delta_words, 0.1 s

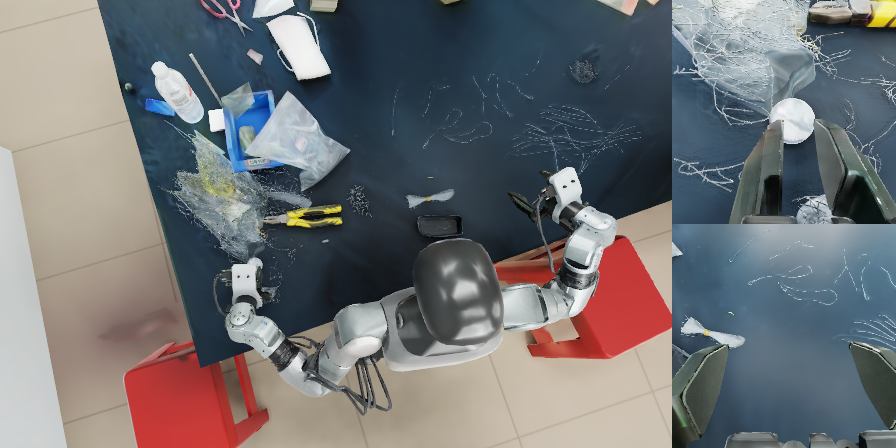R 429 864 232, -43 60 68, 86 4 51, 82. L -184 1002 55, 1 70 71, 100 -1 -1, 19. Camera 1041, 1 99 17, 100 -1 0

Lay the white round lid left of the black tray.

R right 0 tipaway 0 L right 0 tipaway 0 open 4
